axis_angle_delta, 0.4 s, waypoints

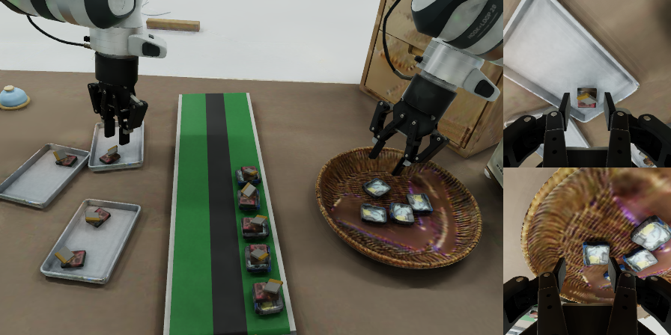R 550 -283 62, -22 35 -91, -83 -55 -1, 52. L 632 231 48, -20 14 -97, -57 -82 0, 40. Camera 6 -17 516, 75 -3 -66, -1 -100 3

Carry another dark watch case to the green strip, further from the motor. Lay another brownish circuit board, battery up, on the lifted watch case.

right position: -0.2 -1.4 -0.8; rotation: 0.00 0.15 0.99 4.6; gripper: 5.1
left position: 0.0 0.0 0.0; rotation: -0.90 0.23 -0.37 0.2; gripper: 4.0
